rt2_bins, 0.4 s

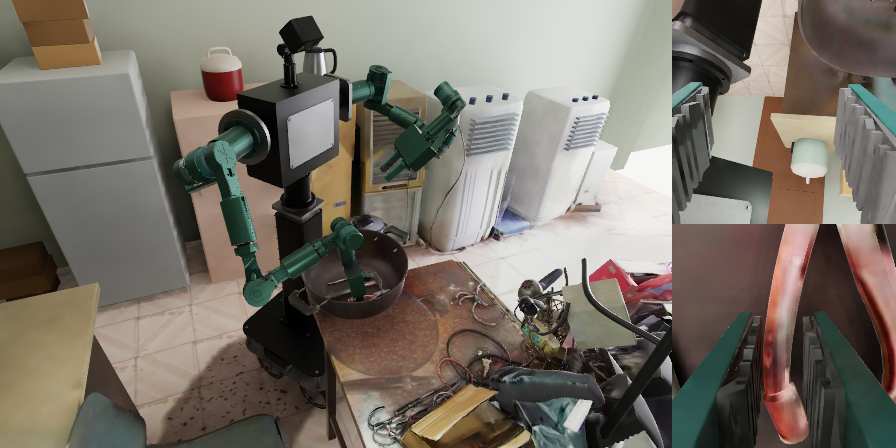R 381 -186 88, 13 19 -97, 74 -68 -3, 15. L 308 84 397, -53 -44 -72, 72 -68 -12, 45. Base. Camera 870 -998 1015, -48 67 -56, 81 58 0

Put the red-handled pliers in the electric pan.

0 116 129 109 126 133 122 255 128 128 128 128 128 128 108 128 128 128
